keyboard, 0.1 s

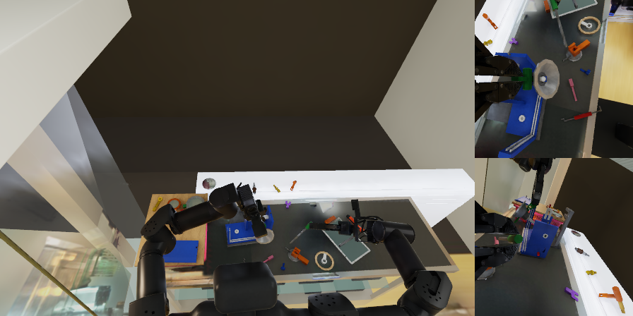R 366 1002 515, -88 39 26, 46 82 33, 16. L 116 967 516, 26 96 14, -93 28 -22, 8. Camera 1179, 1 73 68, 100 -2 0

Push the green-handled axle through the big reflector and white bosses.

R> a6 f8 w12 k2 e4 j5 x16 L> d3 f10 w1 i6 j4 x8
